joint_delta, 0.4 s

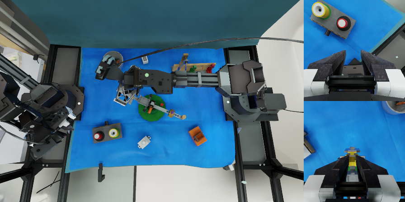R joints 1 36 -41 -10 73 25, 27 127 188, 16 36 -92, 92 -39 1, 11. L joints -47 -42 43 -1 70 2, -156 330 205, -25 -23 -94, -66 75 -1, 28. Camera -167 21 772, 23 -2 -97, 0 -100 2

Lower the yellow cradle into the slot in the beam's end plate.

R499506516500480497489 L500500500500500500501
